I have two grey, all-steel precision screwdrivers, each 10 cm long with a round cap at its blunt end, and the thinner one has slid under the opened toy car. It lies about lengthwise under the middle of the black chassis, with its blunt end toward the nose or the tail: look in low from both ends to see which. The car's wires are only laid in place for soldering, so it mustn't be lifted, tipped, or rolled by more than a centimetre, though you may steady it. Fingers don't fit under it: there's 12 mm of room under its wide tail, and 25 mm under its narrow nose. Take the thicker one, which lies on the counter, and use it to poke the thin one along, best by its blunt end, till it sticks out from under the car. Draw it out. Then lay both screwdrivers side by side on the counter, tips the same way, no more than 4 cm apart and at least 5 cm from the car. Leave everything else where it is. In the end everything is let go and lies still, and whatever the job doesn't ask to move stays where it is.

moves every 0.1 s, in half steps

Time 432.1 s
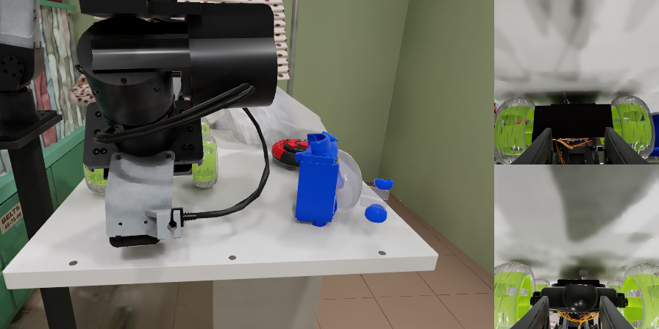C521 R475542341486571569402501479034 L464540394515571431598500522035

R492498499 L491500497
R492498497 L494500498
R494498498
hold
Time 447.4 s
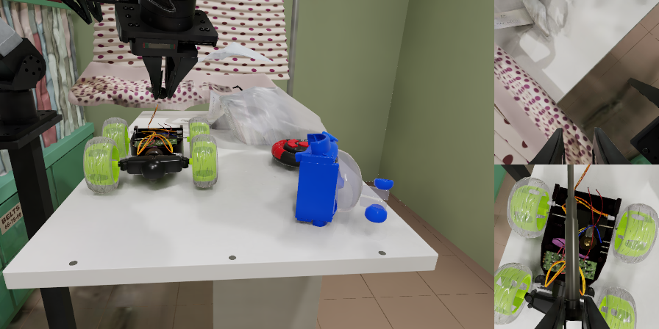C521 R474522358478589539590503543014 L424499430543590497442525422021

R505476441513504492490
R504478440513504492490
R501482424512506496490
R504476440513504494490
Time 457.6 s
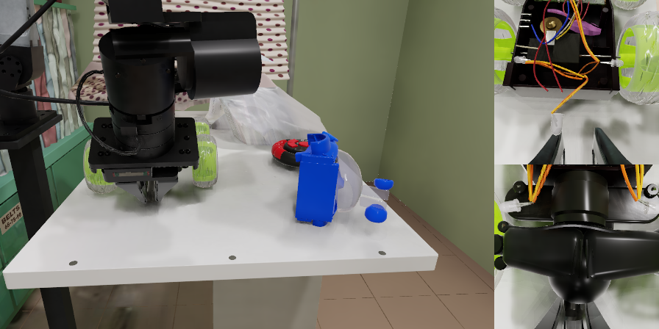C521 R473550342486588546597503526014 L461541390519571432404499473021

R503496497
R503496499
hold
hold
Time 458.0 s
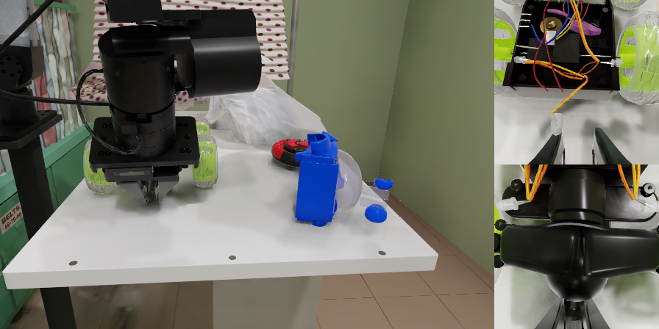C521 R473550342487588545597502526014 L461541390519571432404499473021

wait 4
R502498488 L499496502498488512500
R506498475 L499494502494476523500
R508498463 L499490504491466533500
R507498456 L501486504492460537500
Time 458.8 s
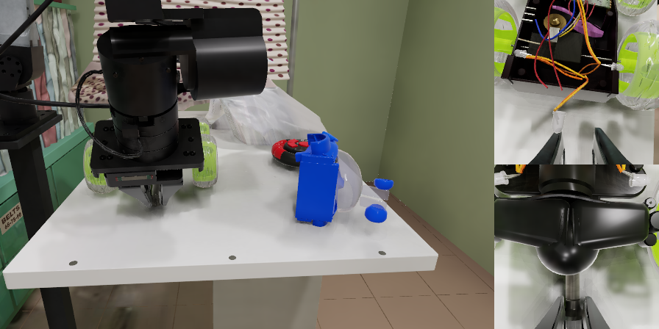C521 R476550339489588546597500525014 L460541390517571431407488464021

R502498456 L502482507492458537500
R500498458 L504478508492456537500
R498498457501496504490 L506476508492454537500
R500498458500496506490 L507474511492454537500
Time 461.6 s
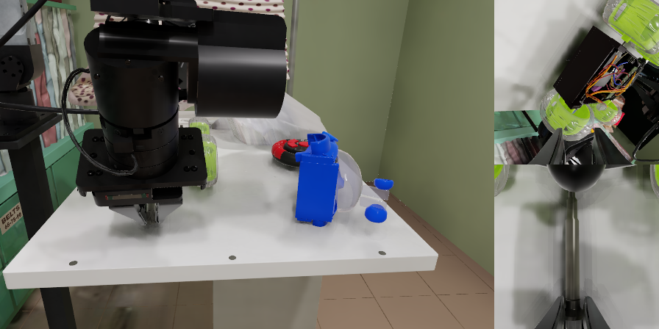C521 R477550329486588545597502526014 L458530392517571431570442458021

L511492512490452535500
L511496512490452535500
L509500511491452533500
L511502512491452533500
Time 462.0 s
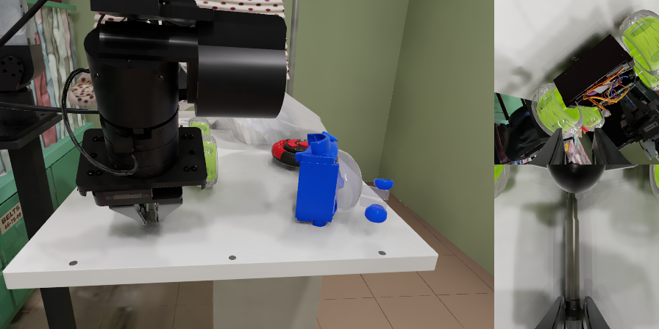C521 R477550329486588546597502526014 L458530392517571431587456477021

L511506512491452533500
L509510511490452535500
L507524511490452535500
L507538511490452537500
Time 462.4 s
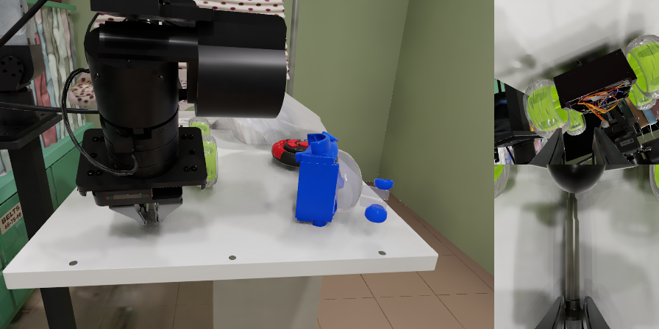C521 R477550329486588546597502526014 L458532392518571432596473497021

L507548511490454535500
L511548512492458531500
L513542513494464523500
L513528513497472514500
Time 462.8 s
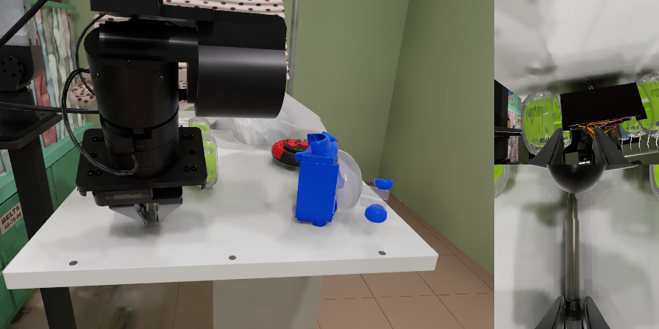C521 R477550329486588546597502526014 L458537392518571432598489515021

L511524512498476512500
L509524511496478511500
L507528511496480511500
L505530510497480514500
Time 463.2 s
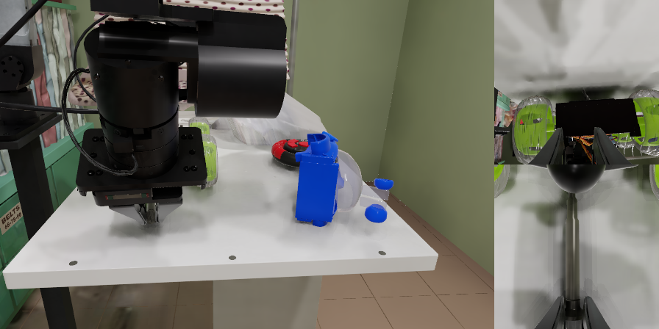C521 R477550329486588546597502526014 L459540392519571432597496523021

L505528510497478514500
L505522510497482509500
L503518510498486506500
L503514510499490502500
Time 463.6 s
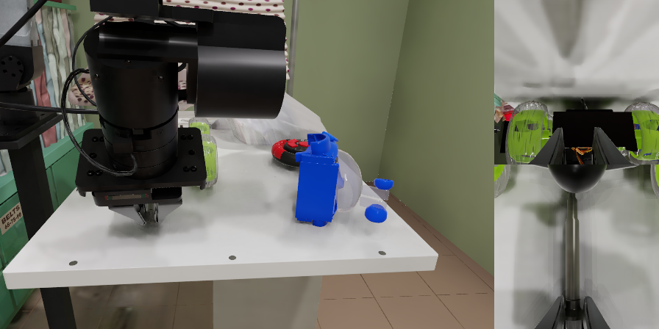C521 R477550329486588546597502526014 L459542392519571432596501528021

L503510510500492500500
L501510509500494500500
L501510509500494500500
L502508507
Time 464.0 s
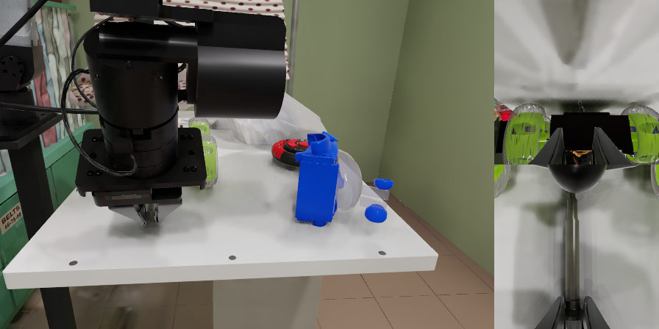C521 R477550329486588546597502526014 L459543393520571432595502530021

L501506504
hold
hold
hold
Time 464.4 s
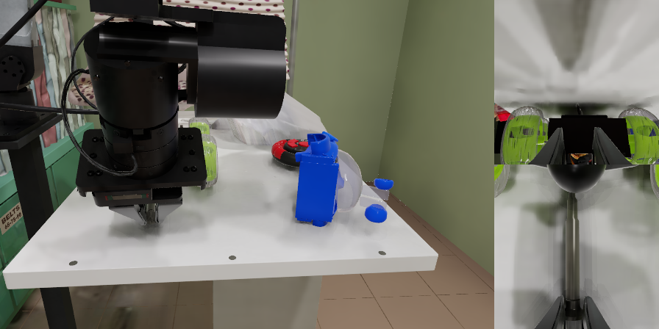C521 R477550329486588546597502526014 L459543393521571433595501531021

hold
R508500503500496500490
R515500505501492498490
R523498508501488498490
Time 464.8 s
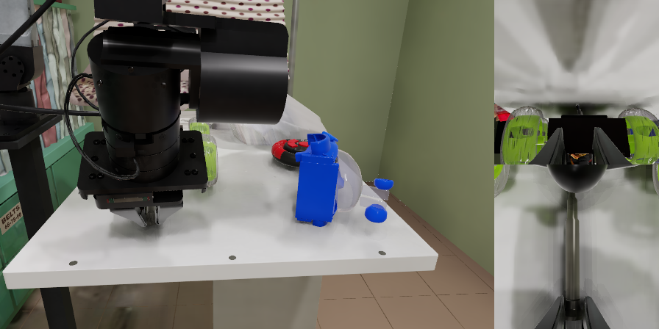C521 R477550329485587546596502527014 L459543393521571433595501531021

R530494510499484497490
R529494508497484497490
R523494506496484499490
R512494502496486501490
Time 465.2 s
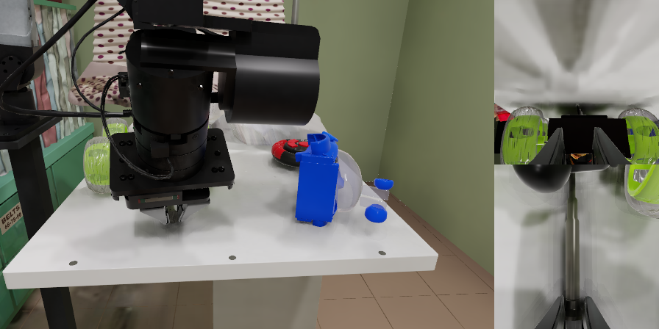C521 R483550331485587547595500532014 L459543393521571433595501531021

R510496501493486502490
R509496503493486502490
R508496503493488502490
R501500503492490499490
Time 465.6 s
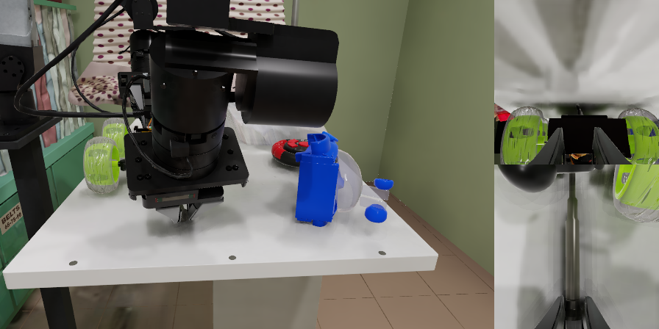C521 R485550332483587547594500535014 L459543393521571433595501531021

R495504502489492501490
R496504501489494501490
R496504499489494501490
R497504497491496501490
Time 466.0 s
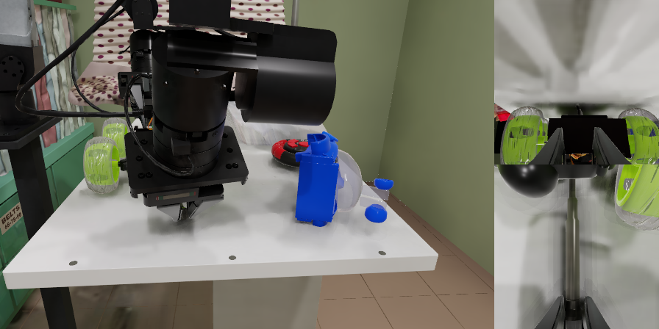C521 R484550333482587546593500536014 L459543393521571433595501531021

R498504495491496501490
R498504495491496501490
R498504495491496501490
R498504495491496501490
R498504495491496501490
R498504495494498500490
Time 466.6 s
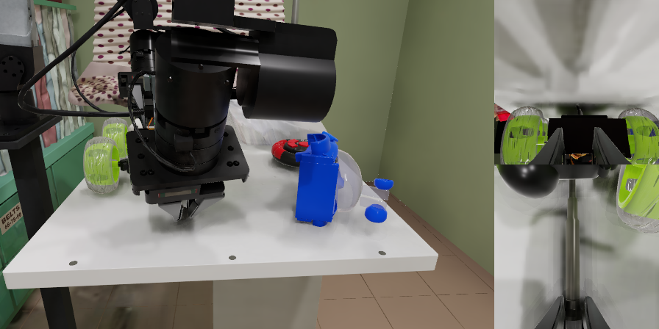C521 R484550333482588544593500538014 L459543393521571433595501531021

R498504495
R498504493
R498504495
R498504495
R498502495
R498502495
R498502495
R498502495
R493502496499504502490
R489500494499510502490
R484498492501514503490
R480496491501518503490
R481496494503518503490
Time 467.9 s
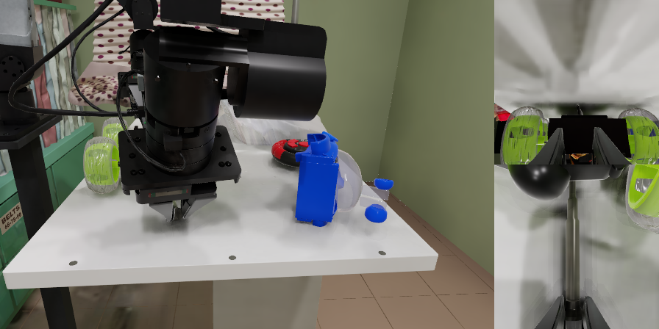C521 R482550332482588544593501535014 L459543393521571433595501531021

R488496498504518501490
R495496502504514501490
R496496505504512501490
R497496508504510499490
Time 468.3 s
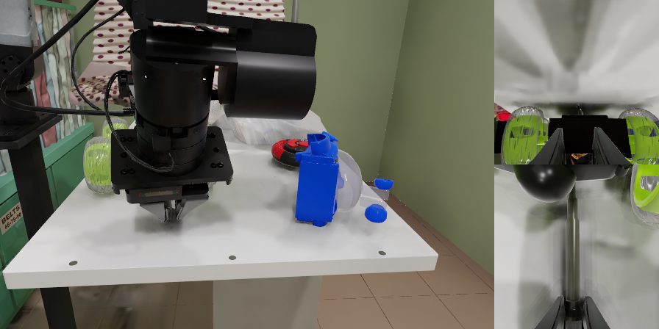C521 R481550332483588544595502532014 L459543393521571432595501531021

R497496508504510499490
R496496511504508499490
R495496513503508499490
R495496515503506499490
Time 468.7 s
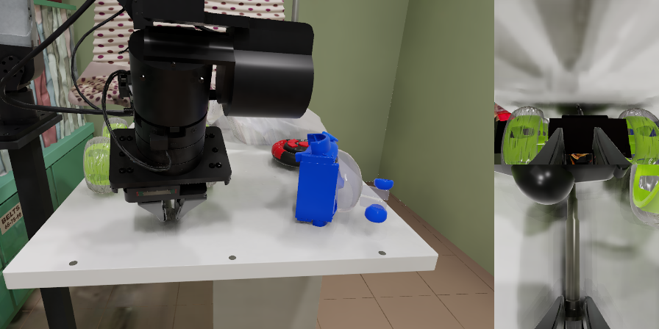C521 R481550332484588544595503531014 L459543393521571432595501531021

R496496518504506499490
R496496518505506498490
R495496520505506498490
R497496520505504498490
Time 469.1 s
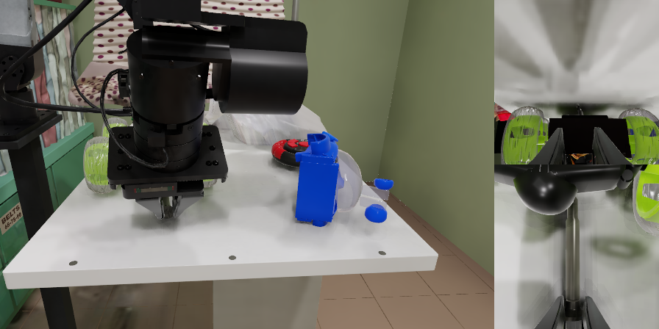C521 R480550334483589543595503530014 L459543393521571432595501531021

R497496520505504498490
R499496516505506498490
R501496515505506498490
R502496513507506498490
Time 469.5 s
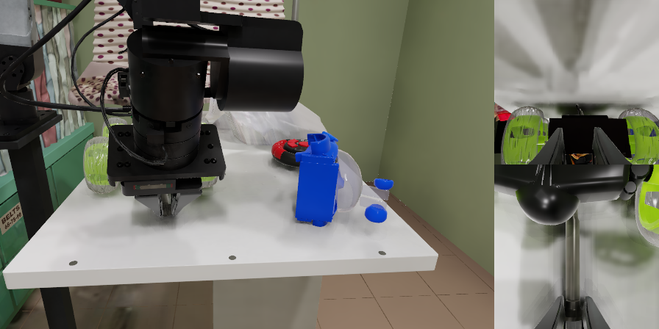C521 R479550335483589543595504530014 L459543393521571432595501531021

R502496511508504496490
R502496511508504496490
R502496511508504496490
R502496511508504496490
R502496511508504496490
R505494504508504496490
R508492496508504496490
R510492489506504496490
R511492485506504496490
R513492481503504497490
R513492479503504497490
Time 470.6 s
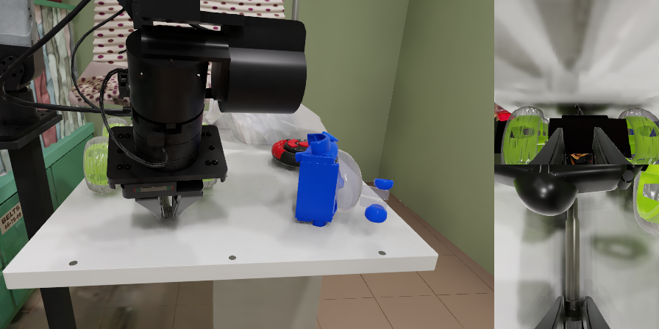C521 R480550333484589543595503530014 L459543393521571432595501531021

R511492480
R513492481503504497490
R512492483
R510492489
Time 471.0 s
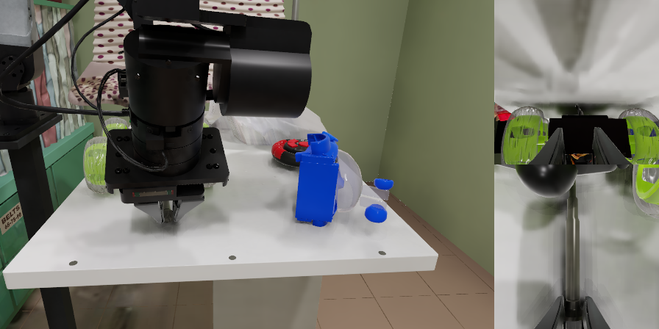C521 R481550331484589543596503530014 L459543393521571432595501531021

R508492494
R508492496
R508492496
R508492496
R508492496
R508492496
R508492496
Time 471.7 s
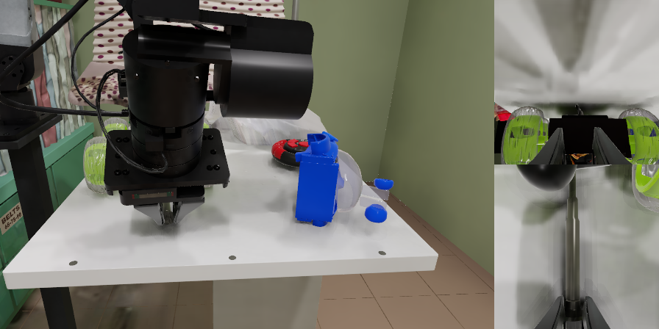C521 R481550330484589543596503529014 L459543393521571432595501531021

R507494498
R506494500
R506494502
R506486502
R506478502
R506478502
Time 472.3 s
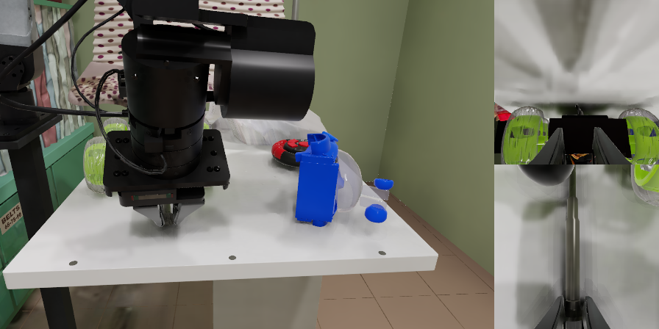C521 R481550329484589543596503528014 L459543393521571432595501531021

R505478504
R506478506
R506478508
R506478508
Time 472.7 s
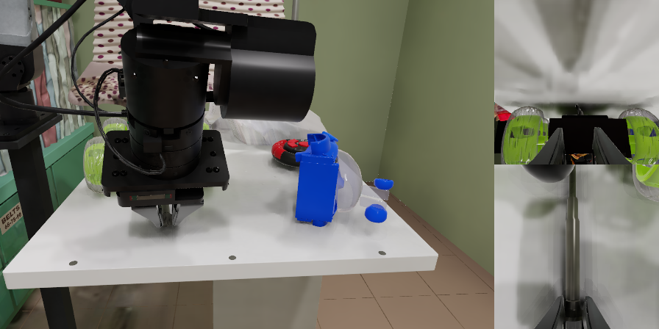C521 R481550329484589543596504528014 L459543393521571432595501531021

R506478508
R508480509
R508482509
R505488510
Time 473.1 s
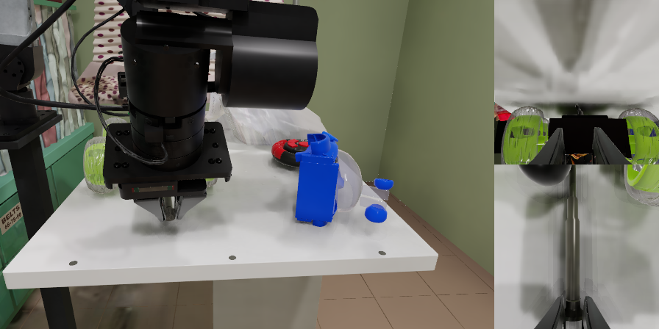C521 R482548329486589543596502528014 L459543393521571432595501531021

R499494508
R499496508
R500498506
R500498506
R500498506
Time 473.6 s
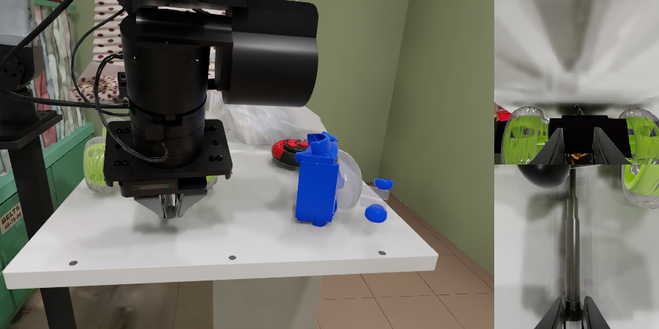C521 R482548329486589543596502528014 L459543393521571432595501531021

R499498504
hold
hold
hold
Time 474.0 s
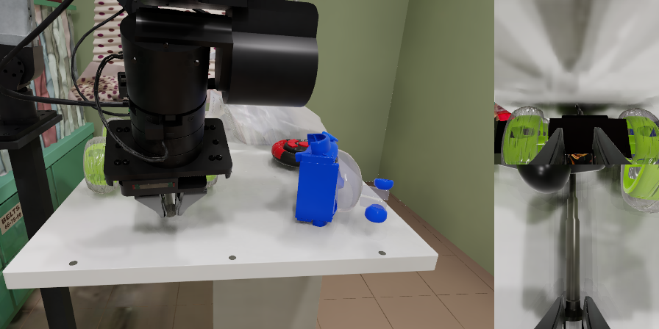C521 R482548330486589544596502528014 L459543393521571432595501531021

hold
R501504503
R502508505
R502512507
R503516510498500499490
R502516511
R502516513
R502516513
R502516513
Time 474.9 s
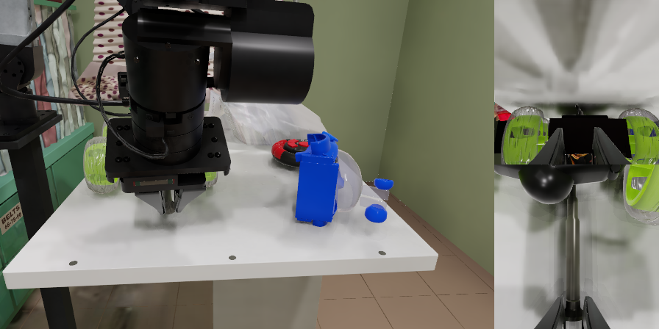C521 R481548331485589544596502529014 L459543393521571432595501531021

R502516513
R500516513
R501516509
R502514507
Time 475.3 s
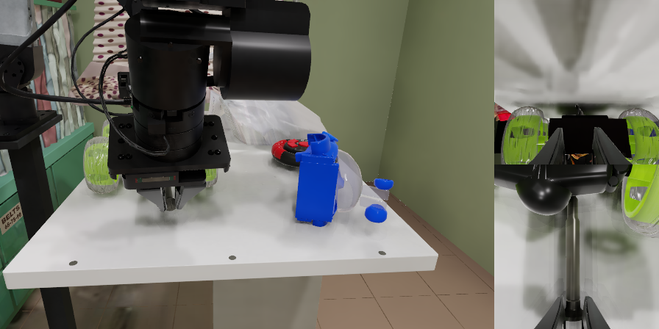C521 R481548333485589544596502529014 L459543393521571432595501531021

R501516503
R501516503
R501516503
R501516503
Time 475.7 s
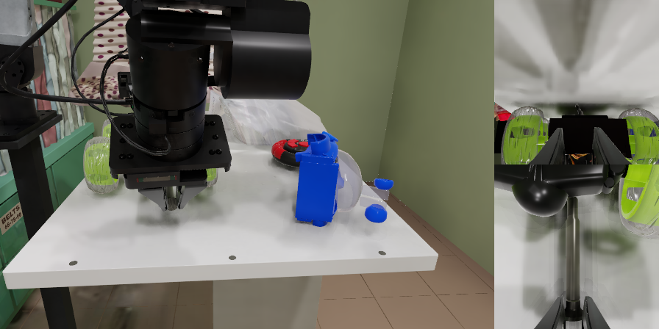C521 R482548333486589544596501529014 L459543393521571432595501531021

R497514501
R496514499
R497512497
R499508497
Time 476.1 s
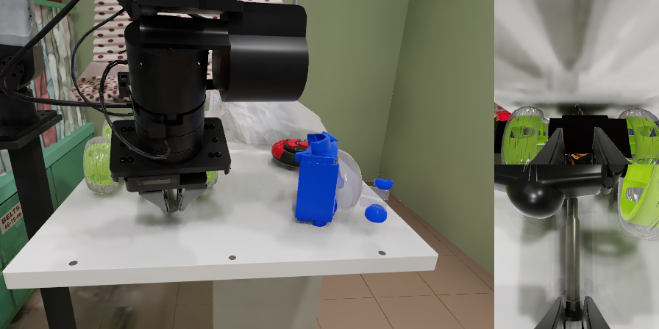C521 R482549334487589544596500528014 L459543393521571432595501531021

R499508497
R497506497
R497506497
R497506497
R497506497
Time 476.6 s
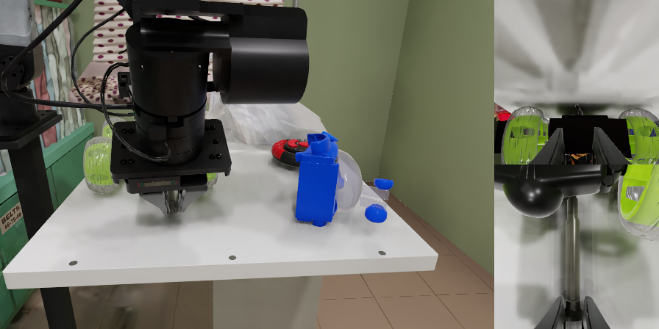C521 R482549334486589544596501528014 L459543393521571432595501531021

R497504497
hold
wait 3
R497500503
R496500507
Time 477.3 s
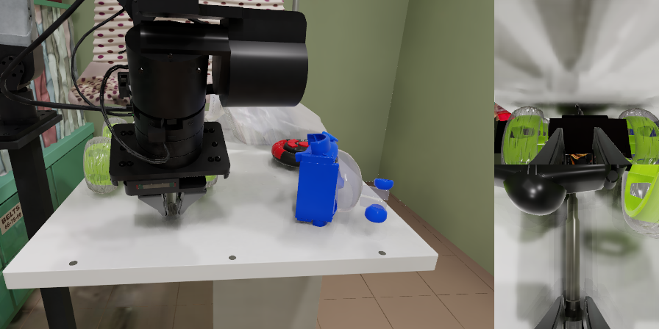C521 R481550334486589543596501528014 L459543393521571432595501531021

R495500509
R496498511
R500496513
R500496513
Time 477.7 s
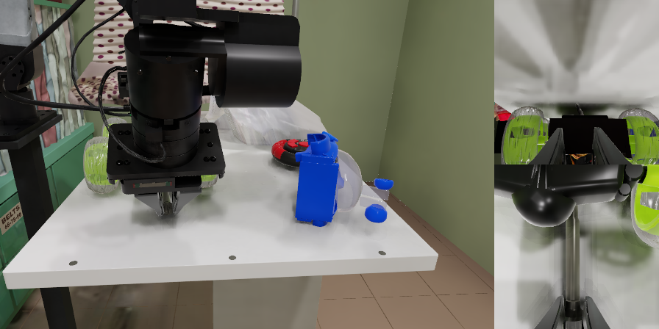C521 R480550335485589543596503529014 L459543393521571432595501531021

R502496513
R502496511
R503494510
R504494506
